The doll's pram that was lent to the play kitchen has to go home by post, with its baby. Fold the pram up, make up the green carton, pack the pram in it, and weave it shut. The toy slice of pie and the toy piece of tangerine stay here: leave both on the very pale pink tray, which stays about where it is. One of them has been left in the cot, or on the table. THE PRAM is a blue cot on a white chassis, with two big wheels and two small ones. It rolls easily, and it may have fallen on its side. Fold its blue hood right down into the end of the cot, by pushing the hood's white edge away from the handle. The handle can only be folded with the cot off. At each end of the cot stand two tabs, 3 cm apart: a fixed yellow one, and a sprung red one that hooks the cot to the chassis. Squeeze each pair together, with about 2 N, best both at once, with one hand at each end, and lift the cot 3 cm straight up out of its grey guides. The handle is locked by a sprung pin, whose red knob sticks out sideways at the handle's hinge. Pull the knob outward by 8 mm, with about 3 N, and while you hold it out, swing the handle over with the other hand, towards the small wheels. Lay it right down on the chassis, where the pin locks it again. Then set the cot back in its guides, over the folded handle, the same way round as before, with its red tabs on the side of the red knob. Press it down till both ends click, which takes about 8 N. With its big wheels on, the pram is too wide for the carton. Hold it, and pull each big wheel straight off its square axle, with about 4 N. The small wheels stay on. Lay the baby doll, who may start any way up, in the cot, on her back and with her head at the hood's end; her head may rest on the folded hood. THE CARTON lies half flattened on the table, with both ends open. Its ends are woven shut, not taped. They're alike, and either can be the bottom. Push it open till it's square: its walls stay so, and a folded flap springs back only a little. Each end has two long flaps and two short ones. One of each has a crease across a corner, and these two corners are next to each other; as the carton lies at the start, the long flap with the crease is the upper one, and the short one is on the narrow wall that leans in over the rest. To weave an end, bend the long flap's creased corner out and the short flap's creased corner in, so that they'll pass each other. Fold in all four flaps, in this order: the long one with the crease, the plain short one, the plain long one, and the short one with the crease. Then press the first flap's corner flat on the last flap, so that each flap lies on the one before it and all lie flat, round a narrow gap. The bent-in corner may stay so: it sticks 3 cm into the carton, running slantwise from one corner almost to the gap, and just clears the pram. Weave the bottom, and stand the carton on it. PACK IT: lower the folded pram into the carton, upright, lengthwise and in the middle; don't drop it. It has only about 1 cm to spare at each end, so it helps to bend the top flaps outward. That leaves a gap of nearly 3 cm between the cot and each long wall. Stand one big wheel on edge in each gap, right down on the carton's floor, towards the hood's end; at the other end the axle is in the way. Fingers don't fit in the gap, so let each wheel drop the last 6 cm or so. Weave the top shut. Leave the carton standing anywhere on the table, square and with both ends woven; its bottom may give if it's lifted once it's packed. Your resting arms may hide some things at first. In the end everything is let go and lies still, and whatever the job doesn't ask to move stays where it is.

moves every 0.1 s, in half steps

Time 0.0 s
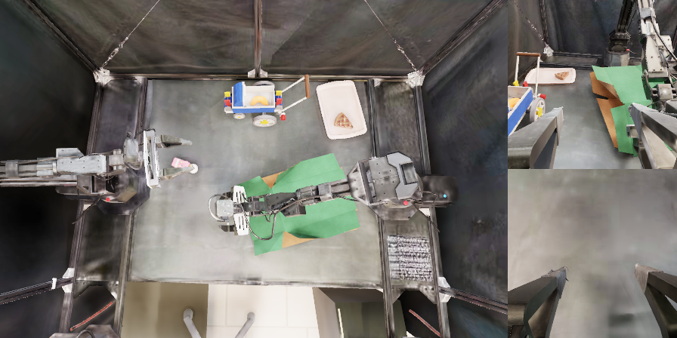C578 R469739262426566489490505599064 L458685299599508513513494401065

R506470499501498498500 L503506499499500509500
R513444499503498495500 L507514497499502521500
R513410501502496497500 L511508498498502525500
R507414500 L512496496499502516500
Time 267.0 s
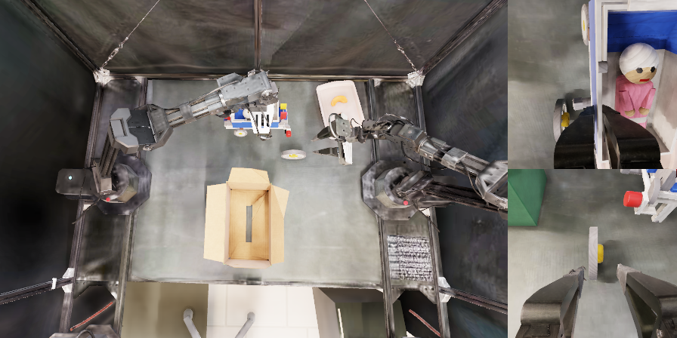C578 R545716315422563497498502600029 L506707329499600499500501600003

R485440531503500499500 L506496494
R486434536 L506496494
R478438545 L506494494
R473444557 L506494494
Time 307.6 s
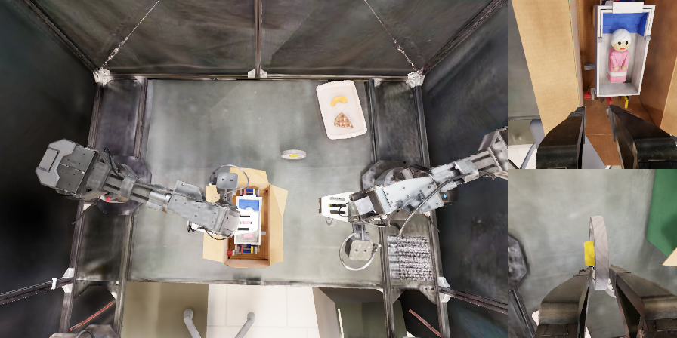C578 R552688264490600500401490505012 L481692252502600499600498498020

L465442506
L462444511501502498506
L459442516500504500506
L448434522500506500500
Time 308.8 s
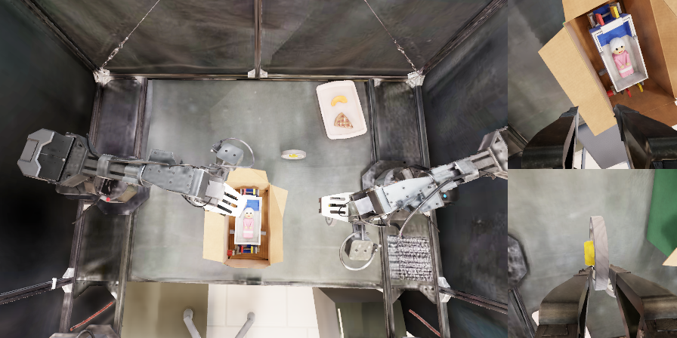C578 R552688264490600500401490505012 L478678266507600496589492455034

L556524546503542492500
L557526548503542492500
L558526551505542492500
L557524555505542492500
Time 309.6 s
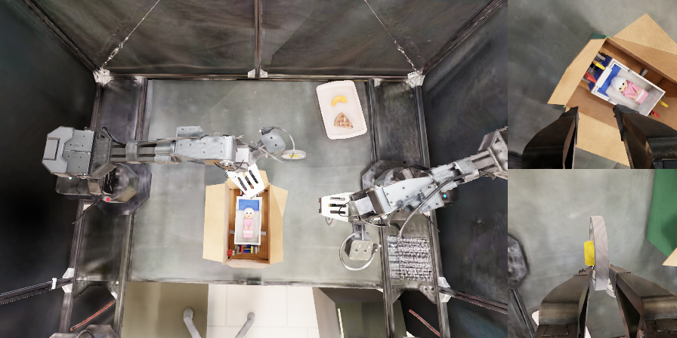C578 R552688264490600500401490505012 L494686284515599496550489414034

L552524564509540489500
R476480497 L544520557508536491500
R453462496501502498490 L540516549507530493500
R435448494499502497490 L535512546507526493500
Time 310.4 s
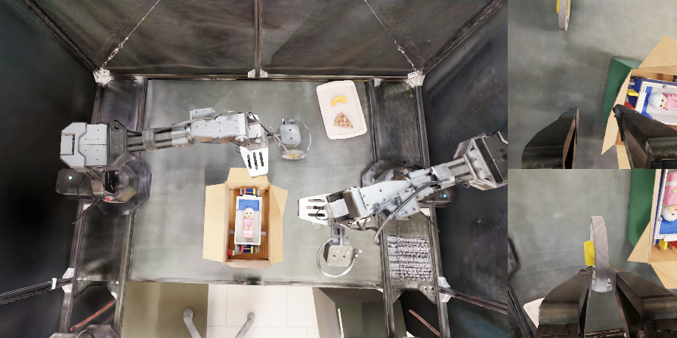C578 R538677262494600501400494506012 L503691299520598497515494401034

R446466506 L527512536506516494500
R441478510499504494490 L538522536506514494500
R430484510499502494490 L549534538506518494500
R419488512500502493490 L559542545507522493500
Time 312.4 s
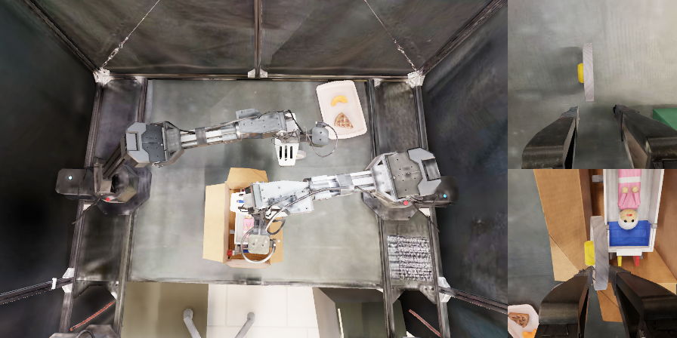C578 R506694266508600500401508508012 L527716311523597499497500400034

R503486507 L509494508
R503490507 L508494505
R501494506499500502490 L507494504
R501498506498500499490 L508494503
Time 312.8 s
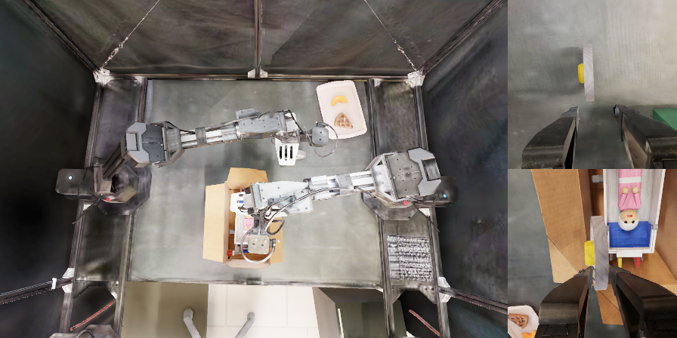C578 R506695266508600500401508508012 L527716311523597499497500400034

R501500506 L508494503
R500500504 L505494503
R501496506 L508492503
R501494506 L505492503
R501492506 L505494503
R501494506 L505492503
R501492506 L505494503
R501494506 L505494503
R501492506 L505494503
R501492506 L505492503
R500494507 L505492503
R500494507 L505494503
R501494506 L505496503
R501494506 L505494503
R501492503 L503496502
R501492506 L503494502
R501494506 L503496502
R501492506 L503496502
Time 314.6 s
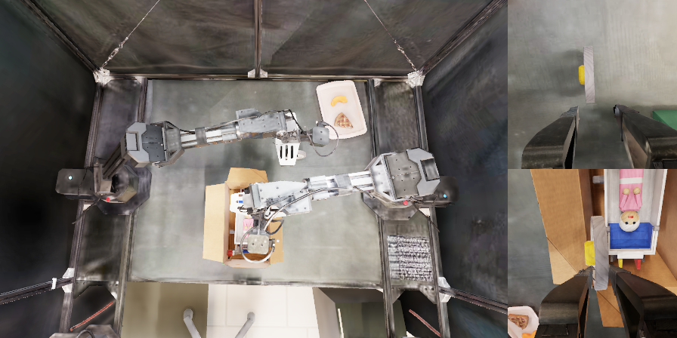C578 R506696266509600500401509508012 L527715311524597499497500400034

R501492506
R500494504 L503496502
R501492503 L502496504
R501494503
R500494504
R502496504
R500494504
R500494504
R500492504
R500494504
R500494504
R501492503
R500494504
R496498502499498497490 L511528502
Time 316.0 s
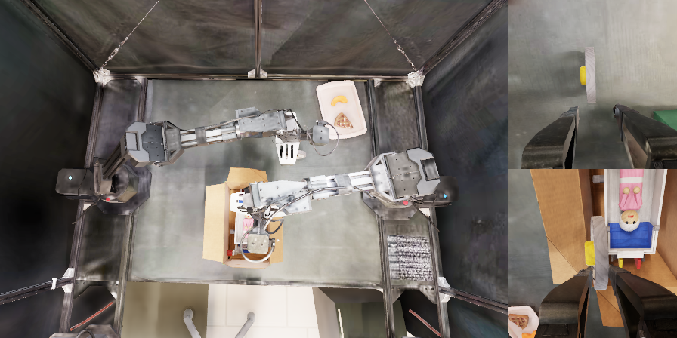C578 R506696266509600500401509508012 L528715312525597499497500400034

R493502500500494493490 L518558509
R488504500499494490490 L521580511
R494518498498496492490 L518570509
R498534499 L512560508
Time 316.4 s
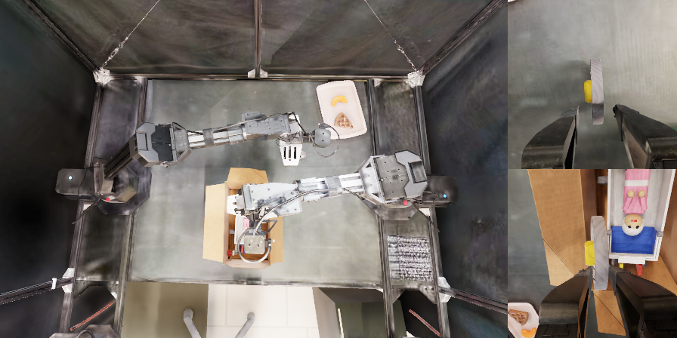C578 R505699266515599500401515505012 L531725313526597499496500400034

R499540502 L509550501
R501542503 L507546500
R501538503501500506490 L503530499
R502534501500500512490 L499518497
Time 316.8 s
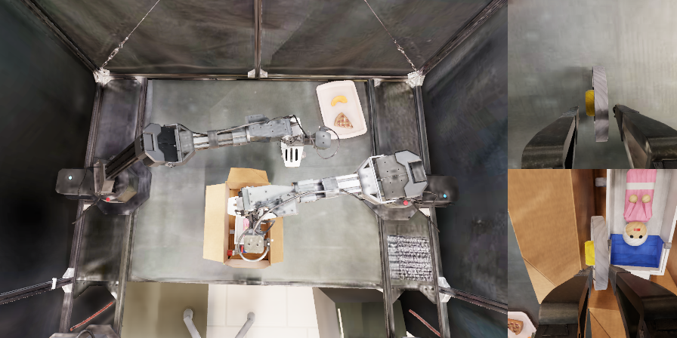C578 R505708266515599500401515505012 L533731313526597499497500400034

R504530500500498519490 L497512498
R504526500500498526490 L496512500
R502510501500500522490 L496510495500500504466
R502496497500498512490 L497510498498500503466
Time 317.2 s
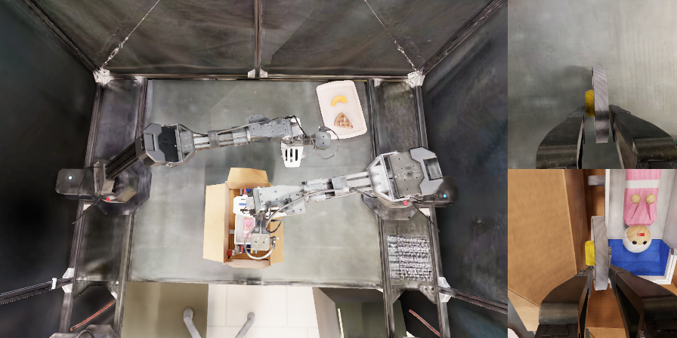C578 R506714267505600500400505505012 L533732313525597499497500400015

R500488496500498507490 L498506499499500502480
R500486496 L498506499499500502491
R500486496 L498506499501500503491
R500484496 L498504499500500500491
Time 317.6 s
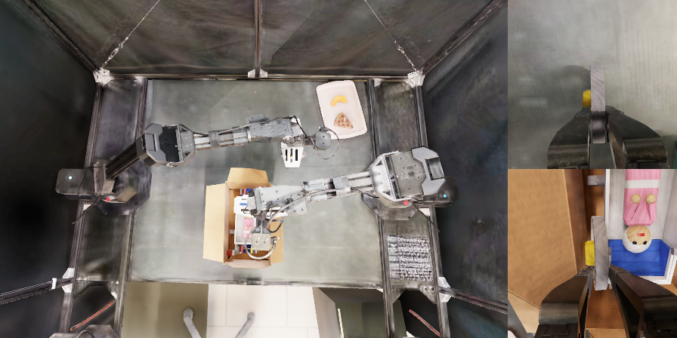C578 R506715267505600500400505505012 L533732313525597499496500400010

R502486494 L497506501
R500484496 L497506498
R500488496501500503514 L493506500
R500490496499500502507 L494506501
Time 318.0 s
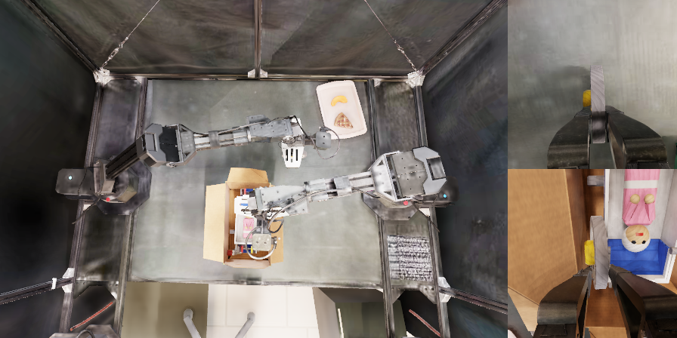C578 R506714267504600500400504505017 L533732313526597499496500400010

R500490496 L493506500
R500490496 L494506498
R499490497 L494506498
R500490496 L494504498
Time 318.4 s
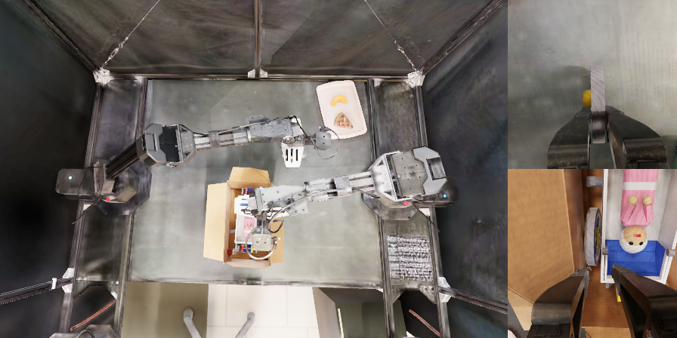C578 R506714266504600500400504505019 L533732313526597499496500400010

R499490497 L494506498
R499490497 L487476501
R499490497 L480448501
R499492497 L478438505
R498490496 L481412507
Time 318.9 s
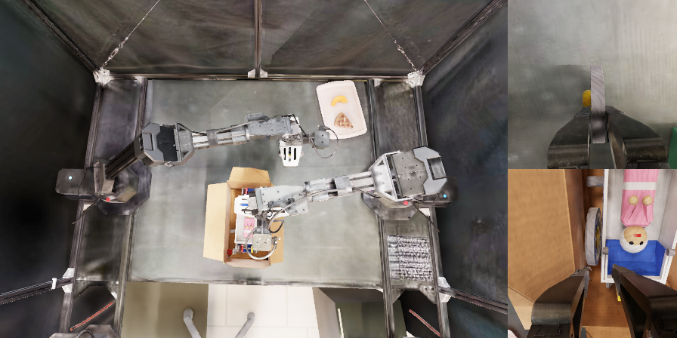C578 R506714266504600500400504505019 L530728313522598498496499400010

R499492497 L482400505
R499492497 L487414501502500494491
R497462498 L493444500
R495432497500500504500 L498466499
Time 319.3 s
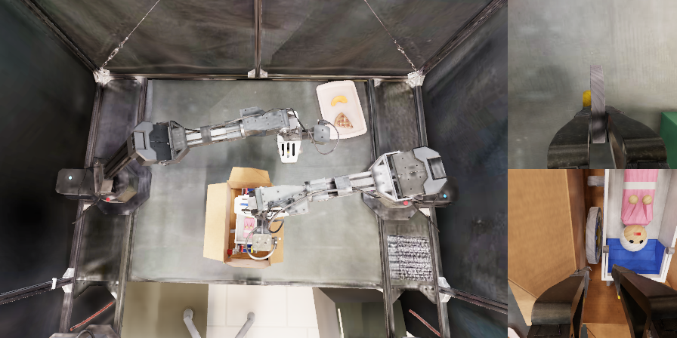C578 R506711266504600500400504505019 L528719314523597498496499400010

R493436496 L499474502
R496436495 L501472503
R498438496 L499474502
R498440496 L499474502
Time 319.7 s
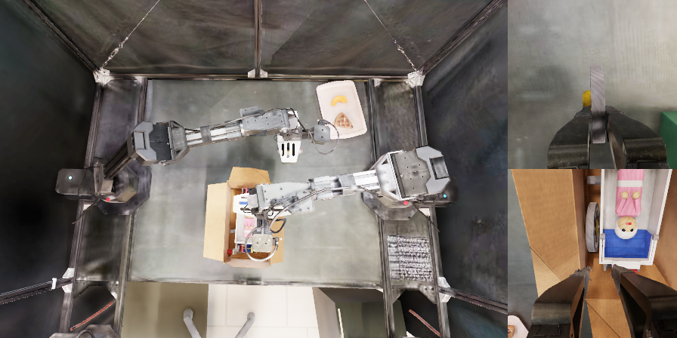C578 R506702266503600500400503505019 L528719314523597498496499400010

R497446498 L500474500
R498454496 L500476500
R497460498 L499474502
R498466496 L499474502
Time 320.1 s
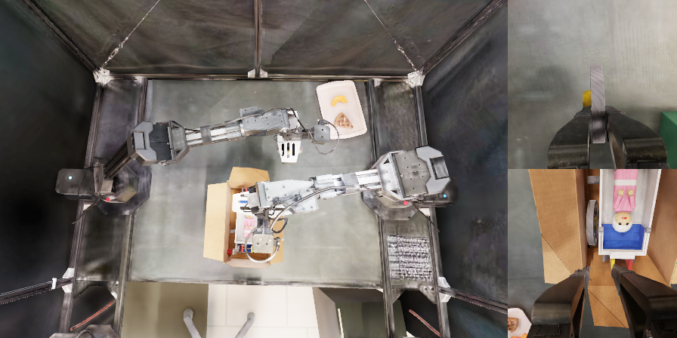C578 R506695266503600500400503505019 L528719314523597498496499400010

R498472496 L500476500
R498474496 L499474502
R496482495 L500476500
R498490496 L500476500
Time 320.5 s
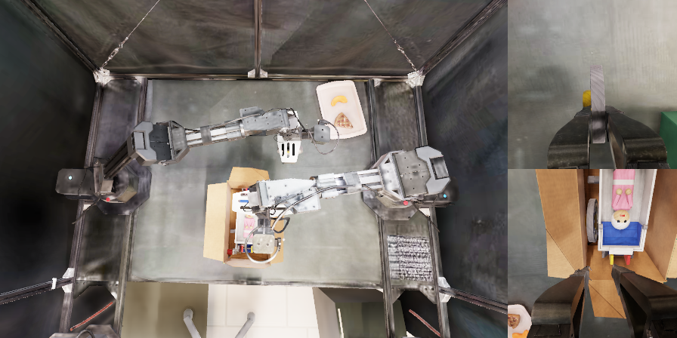C578 R506692266503600500400503504019 L528719314523597498496499400010

R499498497501500498500 L498480499
R504504498 L496486495501500498491
R504504498 L494488494
R502504497 L493490496
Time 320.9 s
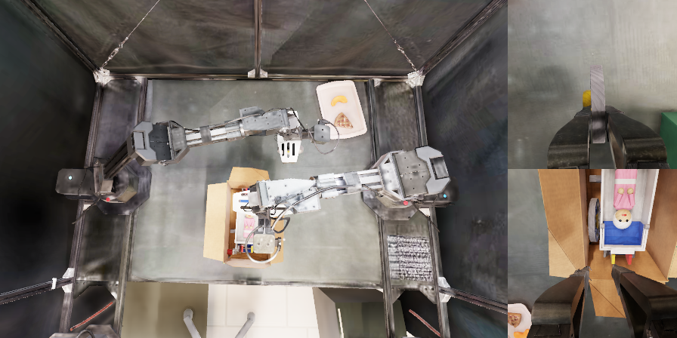C578 R507692267503600500400503504019 L529719314523597499496499400010

R502502497 L494490494
L494490491
L494490494
L494488494
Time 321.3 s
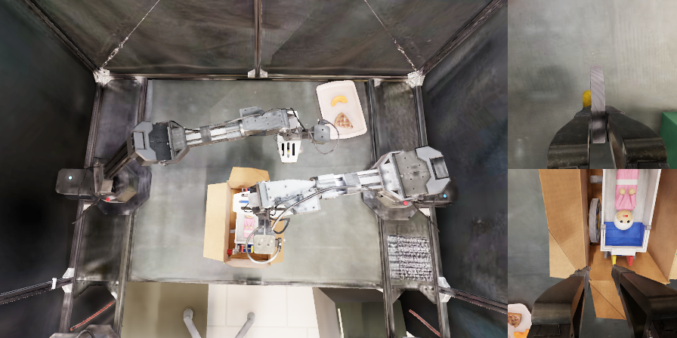C578 R507693266504600500400504504019 L528719314523597499496499400010

L494488494
L494488494
L494488494
L494490494
L494488494
L494490494
L494488494
L496488495
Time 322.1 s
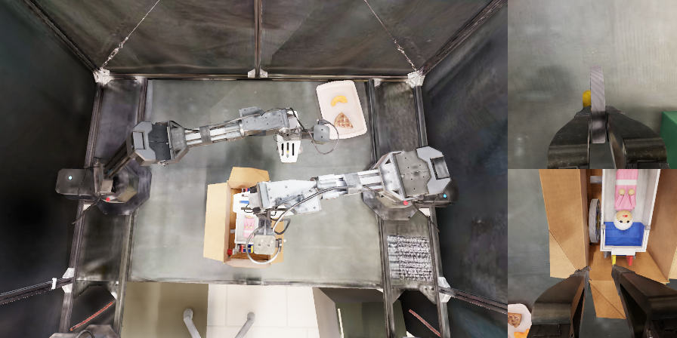C578 R507692266503600500400503504019 L528719314523597499496500400010

L496490495
L498488496
L498490496
L498488496
L498490496
L498488496
L498492496
L498494496
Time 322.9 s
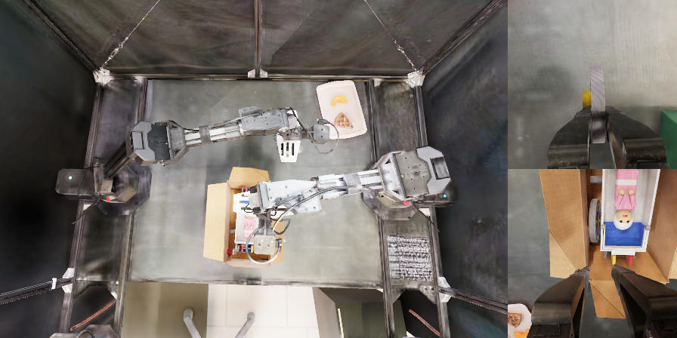C578 R507692266503600500400503504019 L528718314523597499496500400010

L498494496
L498496496
L499498494
L500498496
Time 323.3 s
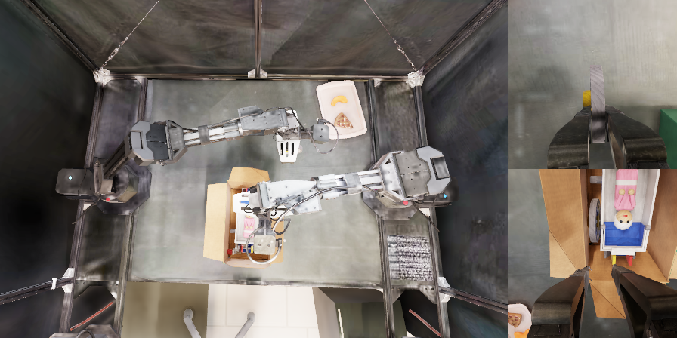C578 R507692266503600500400503504019 L528718314523597499496500400010

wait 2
R514490497500514504500
R526482493500528507500
R539476491500536512500
R544480490498536511500
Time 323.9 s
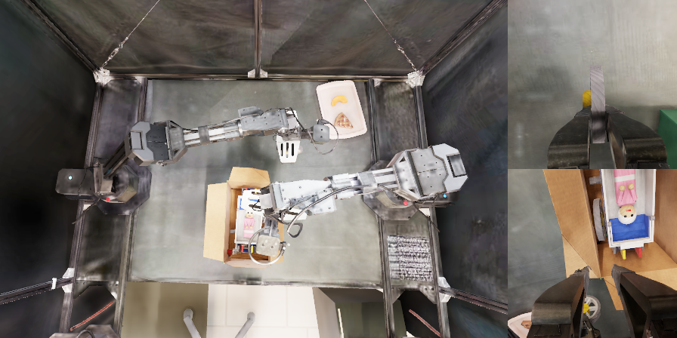C578 R512689265499600500403499522019 L528718313523597499496500400010

R546484494498538511500
R546490494496538510500
R548494495495538511500
R548496495494538510500
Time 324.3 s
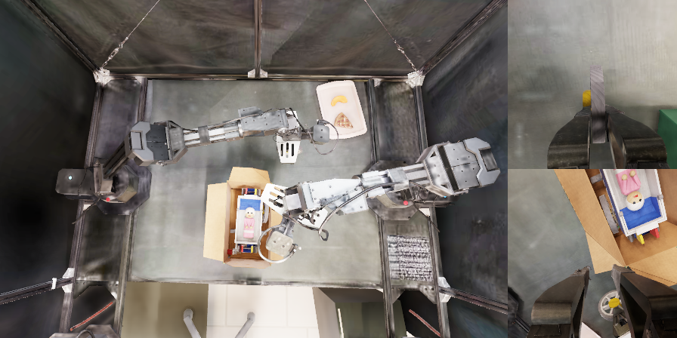C578 R521686264491600499412493546019 L528718313523597499496500400010

R549500498494538510500
R549504498495538508500
R550510499493538507500
R550512499493536507500
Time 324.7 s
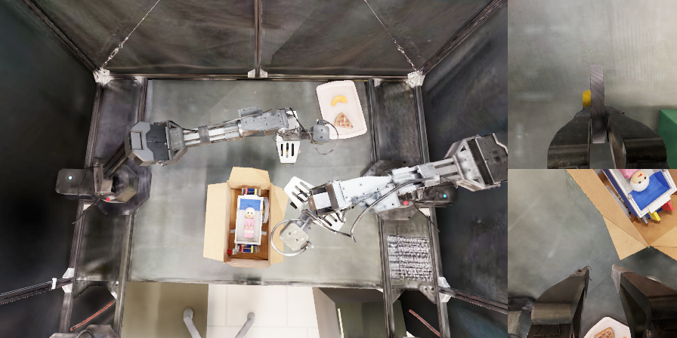C578 R531685264484599497426490567019 L528718313523597499496500400010

R542516501493532507500 L491472492497496501491
R533516500494526506500 L480446483497492501491
R528518501495522504500 L474426474496490500491
R519516500496516502500 L480438475496494500491
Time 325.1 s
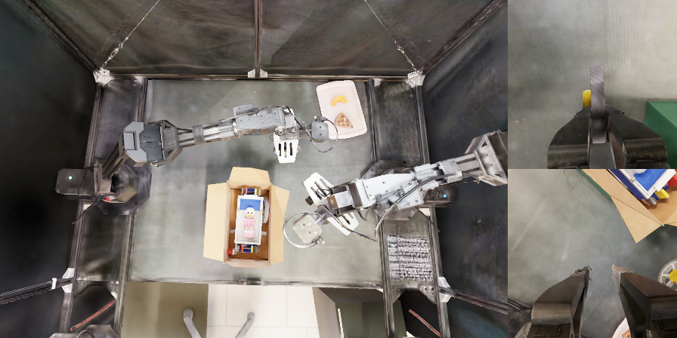C578 R538686264479598496439490579019 L524709311523597498501498400010

R521518501494518501500 L473442476496494502491
R525520502493522503500 L466442478495490504491
R528522501493524503500 L460432474495488504491
R529524499493524503500 L457432475495488504491
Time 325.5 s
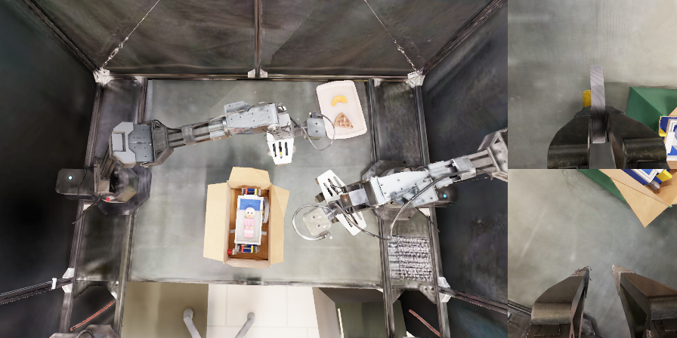C578 R544687265475597494451492587019 L518698307521598497509496400010

R531528501492524502500 L455434474495490504491
R528526501492524502500 L454436475497490505491
R529528499492524502500 L450438475497488505491
R529532502492526502500 L447442476496486507491
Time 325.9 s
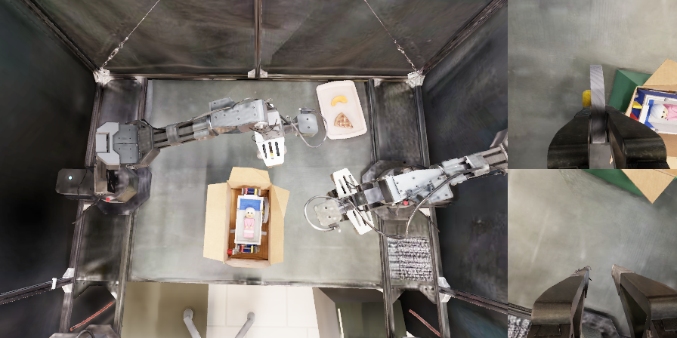C578 R550690265471595493466497594019 L510686303519598497517493402010

R528532501492524502500 L445446474496486507491
R515526502496514500500 L443456466494478510491
R502520501499506497500 L443462459493472515491
R494516498 L456480465494478513491
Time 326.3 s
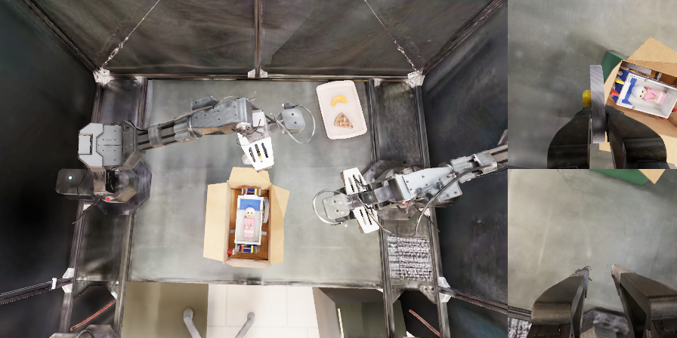C578 R554692265468594492474500597019 L501676297515599496532491406010

R494514498 L467502467495476516491
R493514500 L472518463493468519491
R493514500 L473530457493464522491
R493516500 L477534454495462523491
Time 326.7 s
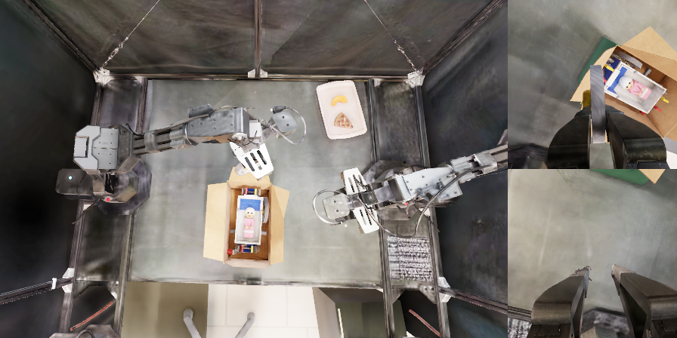C578 R554692265468594491474500597019 L496675290509599495552491415010

R493514500 L479538455498462522491
R493514500 L480542457498462522491
R493514500 L480542457499464523491
R493514500 L478540460500462522491
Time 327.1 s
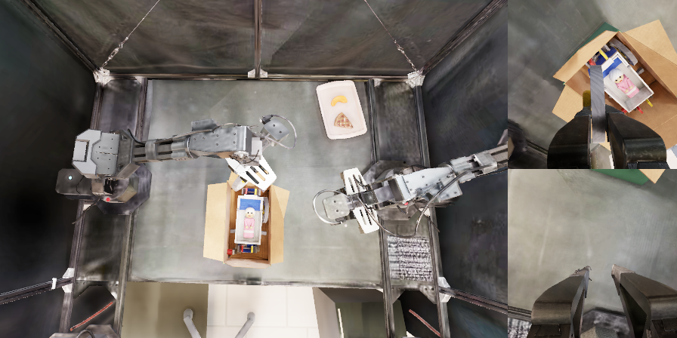C578 R554692265468594491474500597019 L493678282501600495573495431010

R493514500 L478542460502462523491
R493514500 L477540462502462523491
R493514500 L476536463505462522491
R493514500 L476536463507462523491
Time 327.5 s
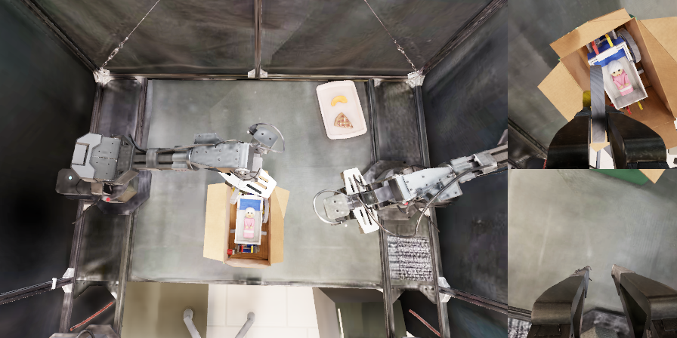C578 R554692265468594491474500597019 L489680275495600495588503452010

R493514500 L474536462508462524491
R492514502 L475540465508460524491
R493514500 L476544468511462524491
R493514500 L474544469511462524491
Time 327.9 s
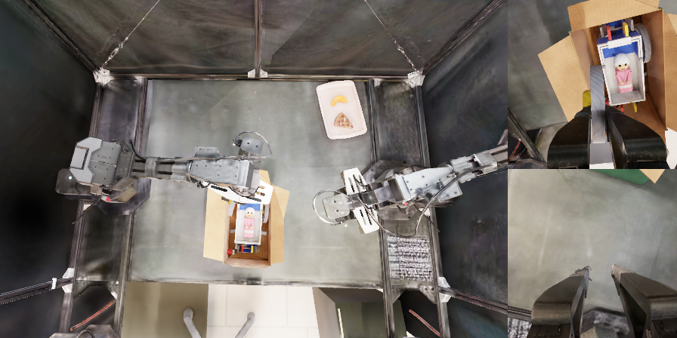C578 R554692265468594491474500597019 L486681269488599497597511477010

R493514500 L476554471510466521491
R493514500 L476564475511470519491
R491514499 L484554485507482514491
R493514500 L489548495505492510491
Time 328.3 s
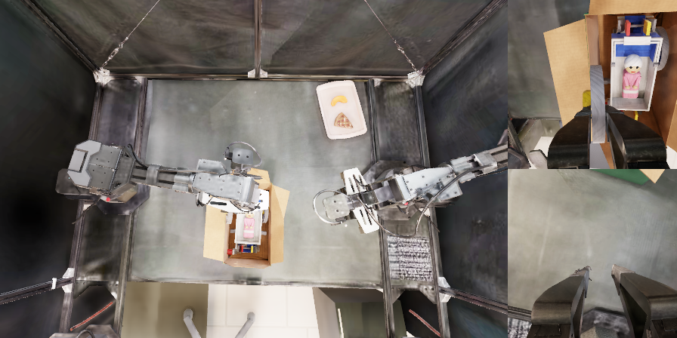C578 R554692265468594491474500597019 L483688264482598499598518493010

R493514500 L493548503504498509491
R493514500 L492548505502498508491
R493514500 L491544504503500507491
R493514500 L492538505503500507491
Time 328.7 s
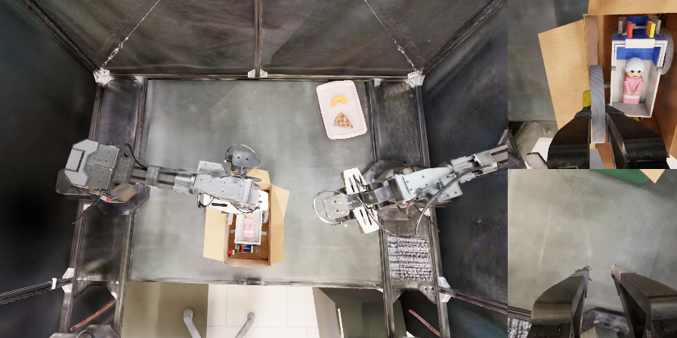C578 R554692265468594491474500597019 L483692264482598499598518494010

R493514500 L492536505502500508491
R491514499 L493536503502500508491
R493514500 L493530503502500508491
R493514500 L492526505502500508491
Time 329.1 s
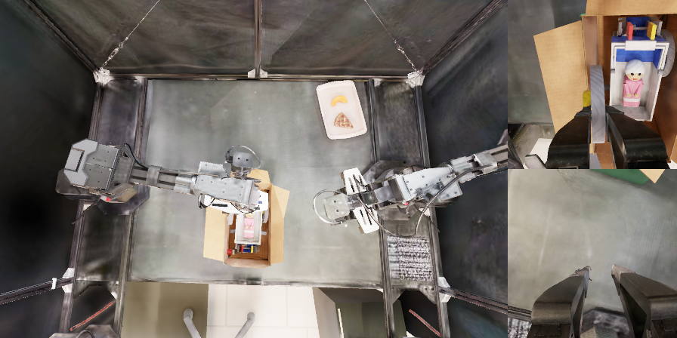C578 R554692265468594491474500597019 L483694264482598499598518494010

R491512499 L492522505502500508491
R490512501 L491518506503500507491
R487510501 L495514508501498506491
R488510500 L495514508501498506491
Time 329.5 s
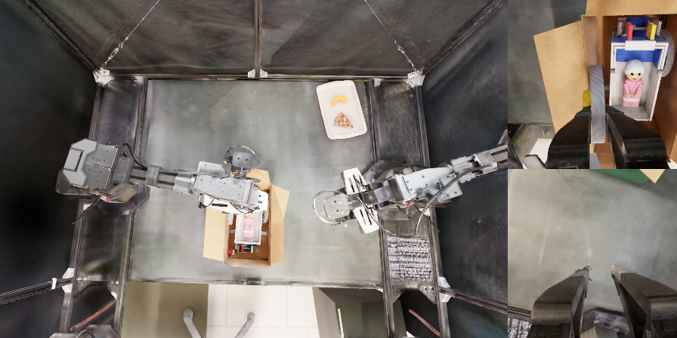C578 R554692265468594491474500597019 L483694264483598499598517494009

R487510501 L493516507503500507491
R487510501 L494518506503500507491
R487510501 L492520505502500508491
R487510501 L494518506502500508491
R487510501 L494520506502500508491
R490506501 L494520506502500508491
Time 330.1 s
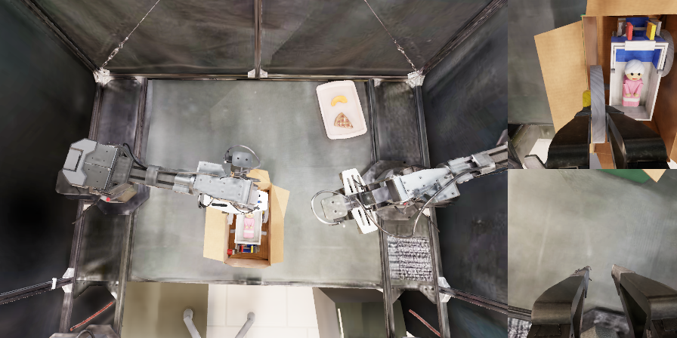C578 R554693265470595492474500597019 L483694264483599499598517494009

R490504501 L494518506502500508491
R490502501 L494520506502500508491
R490502501 L495520504502500508491
R490502501 L495520504502500508491
R490504501 L495518504503500507491
R492504502 L495518504503500507491
R490504501 L494520506502500508491
R490504501 L494518506502500508491
R490504501 L494520506502500508491
R492504502 L494520506502500508491
R491502499 L495520504502500508491
R490502501 L495518504501500506491
R490504501 L495520504502500508491
R492504502 L494518506502500508491
R490504501 L494520506502500508491
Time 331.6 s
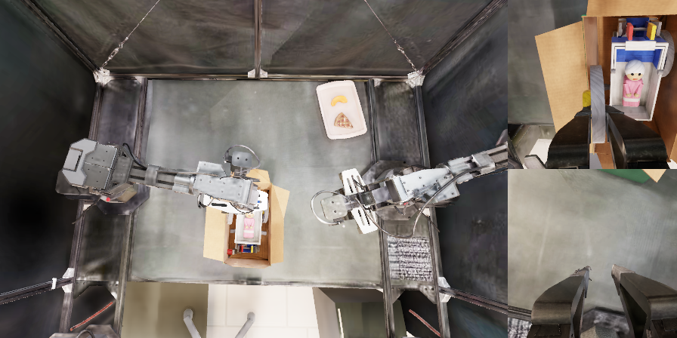C578 R554693265470595492474500597019 L483694264483598499598517494009

R490504501 L494520506502500508491
R492504502 L495520504502500508491
R490504501 L495518504500500507491
R492504502 L495540511503500514491
R492504502 L494562517504502519491
R490504501 L496570521504502519491
R490502501 L499570523504502517491
